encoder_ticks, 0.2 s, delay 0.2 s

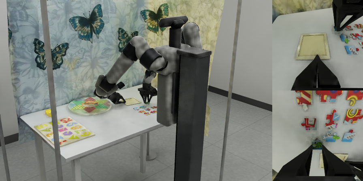R joints -73 40 -101 -91 -36 -22 -44, 353 -143 26, 0 -1 -100, 18 98 -1, 27. L joints -32 20 -47 -64 7 -14 -62, 461 -39 16, -14 -82 -55, -98 21 -5, 0. Camera -1113 1165 818, 72 -60 -34, -64 -77 0
1213,2508,903,1009,1637,1794,1550,27,1689,2275,1509,1322,2125,1893,1345,0

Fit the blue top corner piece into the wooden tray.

1251,2420,987,1145,1648,1725,1552,22,1700,2281,1495,1327,2118,1905,1349,0
